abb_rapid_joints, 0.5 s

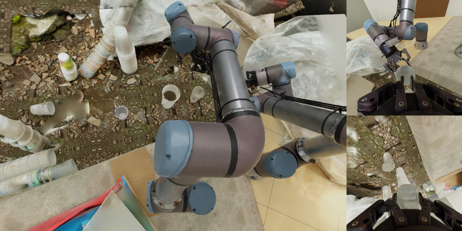R joints -87 -97 -139 -11 139 -38, 428 -99 312, 23 77 -59, -84 47 29, 62. L joints 69 -70 87 -84 -131 -41, 485 -37 399, -49 -51 -70, -55 81 -21, 21. Camera 173 378 1125, 21 -24 -95, -33 -93 16
T_ROB_R: MoveAbsJ [-86.9,-96.6,-139.0,-11.0,139.1,-38.1], vmax, fine, tool0;
T_ROB_R: g_MoveTo 62.5;
T_ROB_L: MoveAbsJ [69.5,-70.3,87.1,-84.1,-131.3,-40.5], vmax, fine, tool0;
T_ROB_L: g_MoveTo 20.7;

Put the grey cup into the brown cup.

T_ROB_R: MoveAbsJ [-86.8,-96.6,-139.0,-10.9,139.2,-38.1], vmax, fine, tool0;
T_ROB_R: g_MoveTo 22.1;
T_ROB_L: MoveAbsJ [65.4,-70.5,94.1,-92.8,-132.3,-45.1], vmax, fine, tool0;
T_ROB_L: g_MoveTo 21.3;
